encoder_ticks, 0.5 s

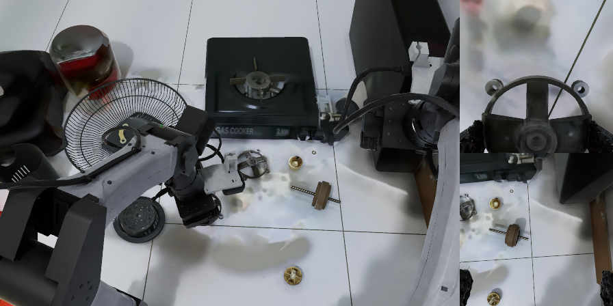R joints -13 78 100 -84 -6 -11, 279 -222 307, 48 0 -88, -1 -100 -1, 94. L joints -16 84 52 -48 9 47, 251 82 56, 9 -18 -98, -90 -44 0, 71. Camera -96 -17 779, 55 7 -83, 12 -99 0
1899,2931,3183,1092,1981,1922,94,1867,3008,2635,1496,2145,2579,71

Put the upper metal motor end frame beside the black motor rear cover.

1899,2931,3183,1092,1981,1922,94,1890,2983,2547,1561,2186,2668,30
